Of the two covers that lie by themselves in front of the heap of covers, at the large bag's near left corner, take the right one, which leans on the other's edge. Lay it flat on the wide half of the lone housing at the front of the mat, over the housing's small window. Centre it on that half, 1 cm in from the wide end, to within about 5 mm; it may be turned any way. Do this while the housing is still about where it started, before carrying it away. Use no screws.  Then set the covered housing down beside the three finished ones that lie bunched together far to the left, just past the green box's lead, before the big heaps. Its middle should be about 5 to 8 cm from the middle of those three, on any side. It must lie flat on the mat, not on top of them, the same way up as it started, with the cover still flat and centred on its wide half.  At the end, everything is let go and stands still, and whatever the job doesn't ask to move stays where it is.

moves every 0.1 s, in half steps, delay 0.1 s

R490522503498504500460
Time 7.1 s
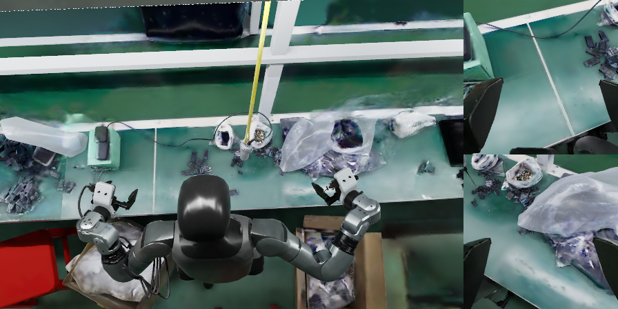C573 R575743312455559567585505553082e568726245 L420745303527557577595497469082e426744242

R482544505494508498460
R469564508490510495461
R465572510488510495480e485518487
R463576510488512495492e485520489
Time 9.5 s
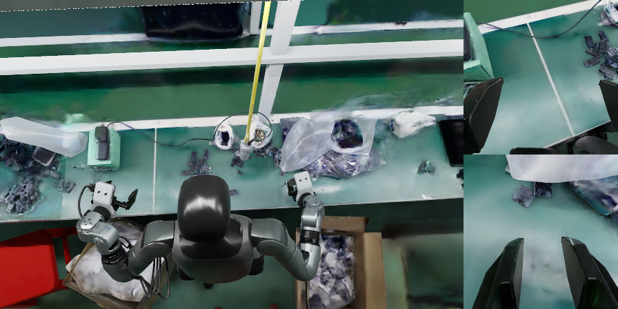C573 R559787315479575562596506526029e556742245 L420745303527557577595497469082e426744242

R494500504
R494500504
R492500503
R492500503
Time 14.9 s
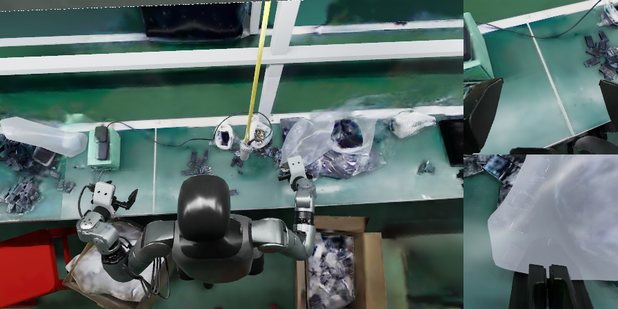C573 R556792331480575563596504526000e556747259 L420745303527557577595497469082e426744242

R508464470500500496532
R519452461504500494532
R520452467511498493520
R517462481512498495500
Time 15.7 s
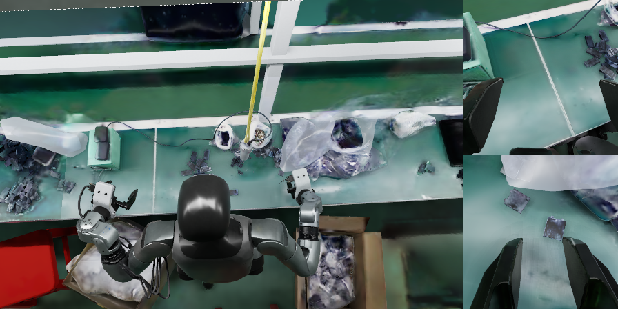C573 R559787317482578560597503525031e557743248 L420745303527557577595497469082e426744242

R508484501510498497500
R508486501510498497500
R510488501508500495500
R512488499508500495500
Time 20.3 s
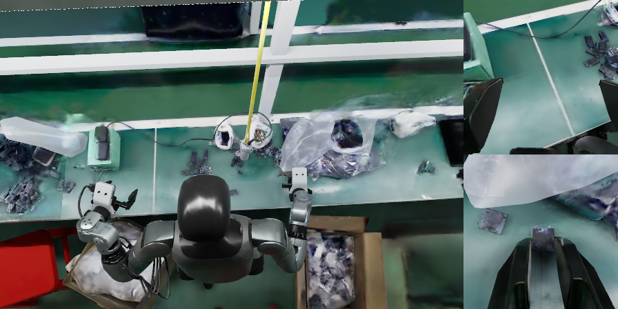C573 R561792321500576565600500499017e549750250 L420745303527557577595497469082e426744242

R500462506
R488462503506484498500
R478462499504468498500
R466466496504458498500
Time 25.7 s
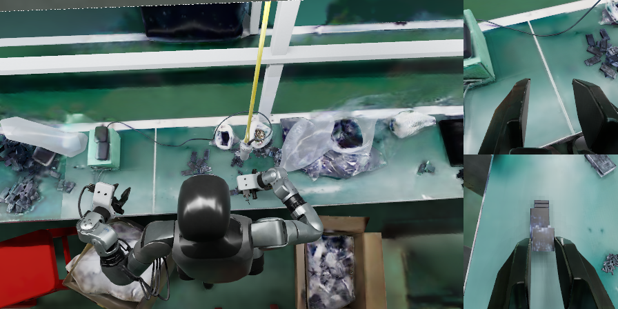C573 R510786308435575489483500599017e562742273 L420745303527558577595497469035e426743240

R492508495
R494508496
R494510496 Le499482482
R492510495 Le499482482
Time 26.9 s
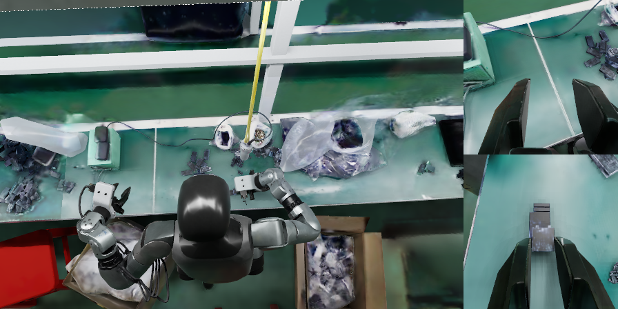C573 R508789308435575489483500599017e560743273 L420745303527557578595497469035e425740238

R496504494
R498502496
hold
hold
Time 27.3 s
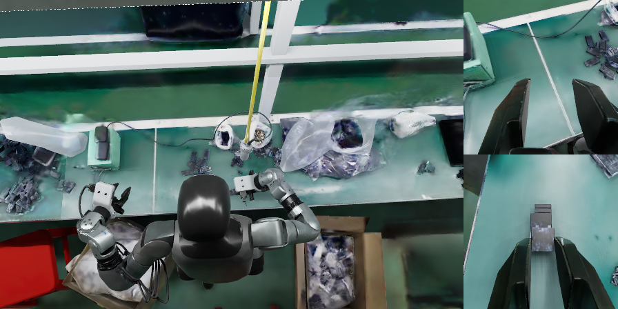C573 R507789308435575489483500599017e560744273 L420745303527557578595497469035e425740237

hold
hold
R500500500500498500519
R500500500500498500519
R500500500500498500512
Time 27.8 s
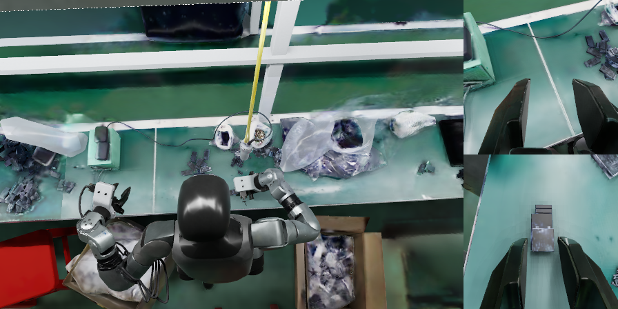C573 R507789308435575488483500599028e560744273 L420745303527557578595497469035e425740237

hold
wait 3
R510478501500504500500
R520458501500508500500
R542448505500514502500
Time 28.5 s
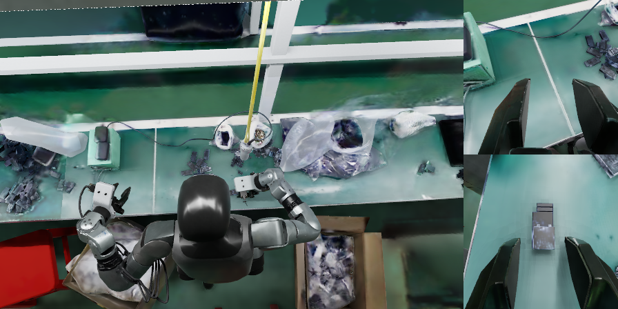C573 R509788308436576489483500599035e561743273 L420745303527557578595497469035e425739237

R556448508500516504500
R568452509500516504500
R544462509504510504500
R547468511504512504500
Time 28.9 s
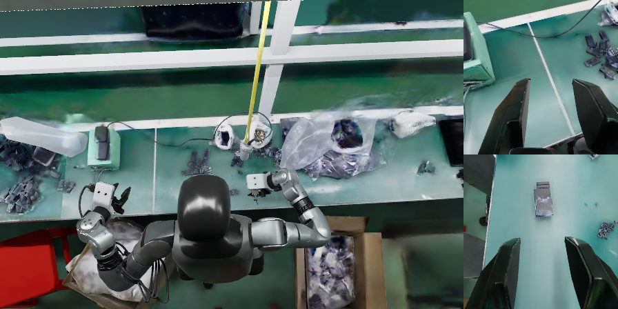C573 R519781308435576493491501600035e566737269 L420745303527557578595497469035e425739237

R553472514502512502500e521462487
R559474512500512502500e523458489
R547476513500510502500
R537480511502510504500
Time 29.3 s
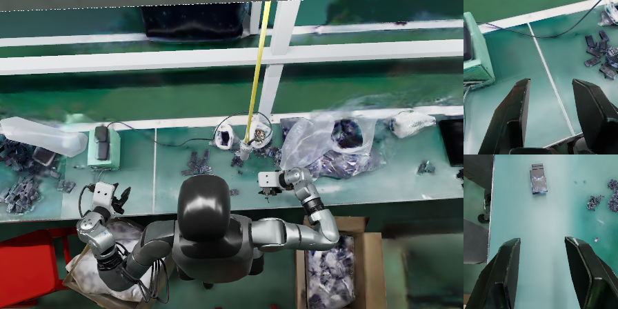C573 R528777309435576497496501600035e569731266 L420745303527557578595497469035e425739237

R543474513502512502500
R553468516502514502500
R539472515502510502500
R519484511502506502500e508480503
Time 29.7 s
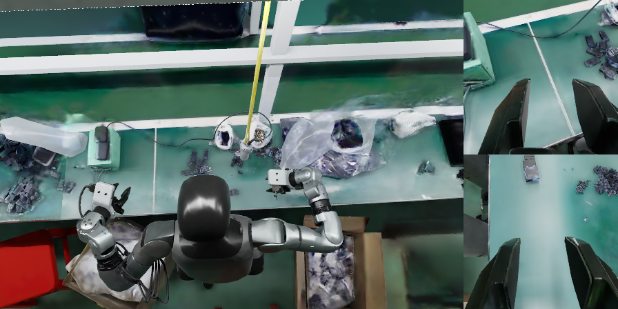C573 R535774311434575501502500600035e571728265 L420745303527557578595497469035e425739237

R508492507e506484502
R504496502
R502496502
R504496502
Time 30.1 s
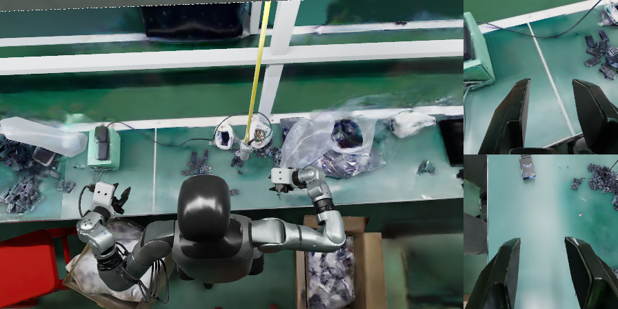C573 R536772312434575502503500600035e571726265 L420745303527557578595497469035e425739237

R504496502
R504498502
hold
hold
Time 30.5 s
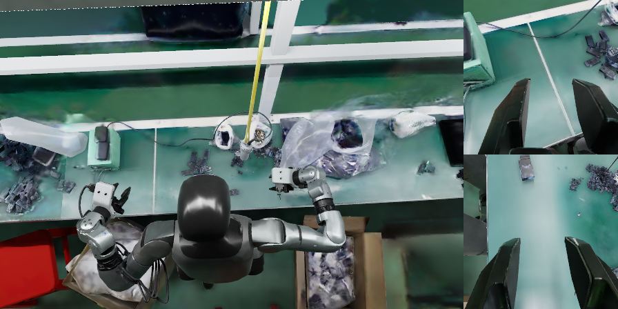C573 R536772312434575502503500600035e571726265 L420745303527557578595497469035e425739237

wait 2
L500502502e500500502
L504506504500502498500e500502504
L507512509498502496500e500506506
L513518515498504496500e499510510
L517526517496506494500e499512514
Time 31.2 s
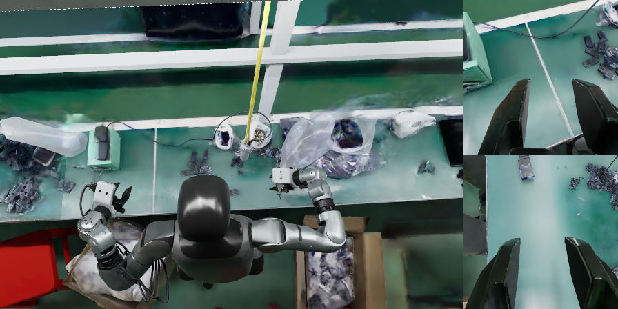C573 R536772312434575502504500600035e572726265 L422747305529557577594496467035e425740238

L525532522495508492500e501514516
L528536526495508492500e501518520
L536542528495510490500e503520522
L542546529493514489500e502522524
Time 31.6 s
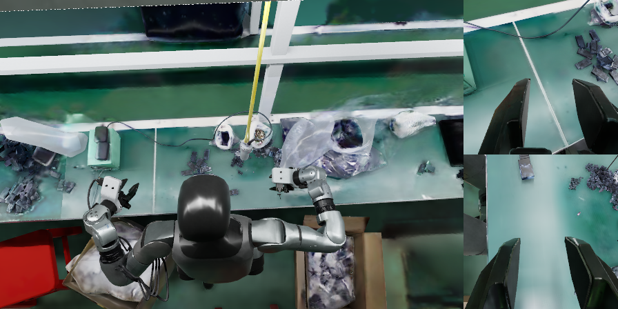C573 R536772312434575502504500600035e572726265 L426751308536557574592490463035e425742241

L552548532493516491500e504522528
L560550532492518493500e504522530
L568550531492520493500e506524532
L576550529492524493500e508524535
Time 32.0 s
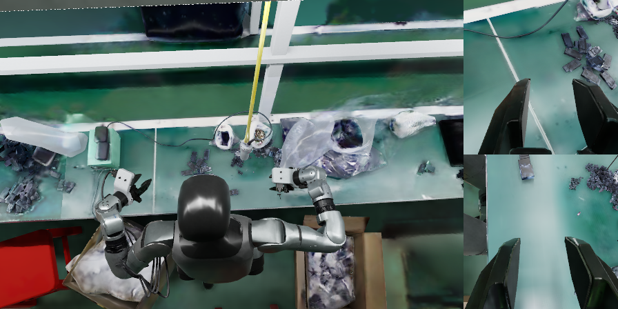C573 R536772312434575502504500600035e572726265 L435759314546558567588484455035e425746246

L584548528492526495500e507524539
L591546522494528498500e509522539
L597544519494530500500e511520539
L601540513496532500500e511520541
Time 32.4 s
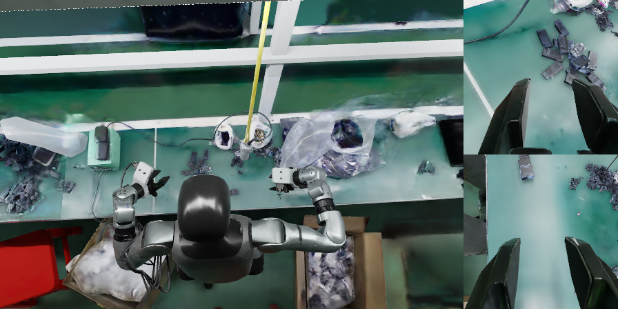C573 R536772312434575502504500600035e572726265 L449767318557560557579479443035e427750252

L604538507498534502500e511518541
L604534501500536504500e513516541
L605530495502536506500e513514543
L601528489503538508500e515512541
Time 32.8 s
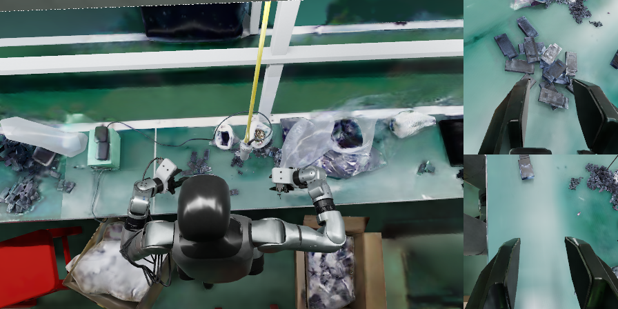C573 R536772312434575502504500600035e572726265 L465774319566562543567479429035e428752259

L597526482503538508500e515512539
L594522478507538509500e515510539
L588520474507536509500e514508537
L582518471509536511500e514506535
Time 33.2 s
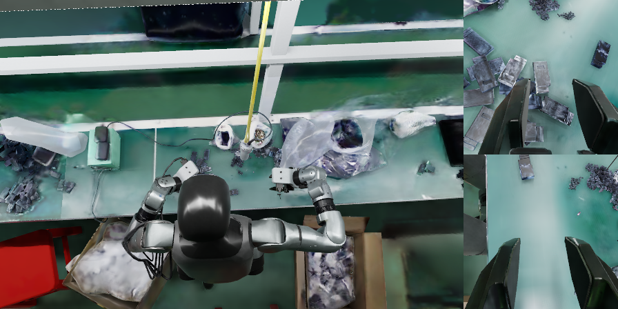C573 R536772312434575502504500600035e572726265 L481779316570565530551483416035e430754266

L574514469511534511500e516506535
L566514468511532509500e514504531
L558512468511530509500e512502527
L552508471512528507500e512502527
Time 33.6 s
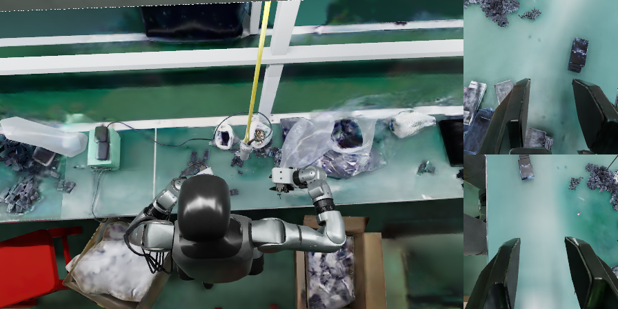C573 R536772312434575502504500600035e572726265 L492783311570569519536490407035e432754271

L546506473512526507500e512502523
L538504476512522505500e511502521
L531500482510518503500e509500517
L525498488508514501500e507500515
